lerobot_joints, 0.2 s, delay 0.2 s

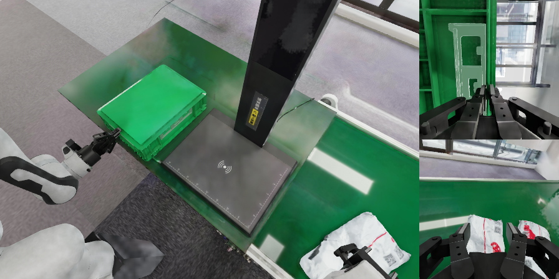R joints 33 -29 -45 -154 -120 146 55, 502 -371 299, 75 -44 -50, -36 -90 26, 52. L joints 67 24 -3 -155 -114 93 44, 379 512 121, 100 -2 -2, 2 0 100, 5. Camera 278 -47 878, 36 29 -89, 62 -78 0
{"right_j1.pos": 32.6, "right_j2.pos": -29.1, "right_j3.pos": -44.6, "right_j4.pos": -154.0, "right_j5.pos": -120.1, "right_j6.pos": 146.5, "right_j7.pos": 54.8, "right_grip.pos": 61, "left_j1.pos": 67.2, "left_j2.pos": 24.1, "left_j3.pos": -2.5, "left_j4.pos": -154.7, "left_j5.pos": -114.1, "left_j6.pos": 92.6, "left_j7.pos": 44.5, "left_grip.pos": 6}

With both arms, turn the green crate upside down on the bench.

{"right_j1.pos": 32.6, "right_j2.pos": -29.1, "right_j3.pos": -44.6, "right_j4.pos": -154.0, "right_j5.pos": -120.1, "right_j6.pos": 146.5, "right_j7.pos": 54.8, "right_grip.pos": 61, "left_j1.pos": 67.8, "left_j2.pos": 28.2, "left_j3.pos": -2.2, "left_j4.pos": -153.0, "left_j5.pos": -114.2, "left_j6.pos": 90.6, "left_j7.pos": 46.3, "left_grip.pos": 0}
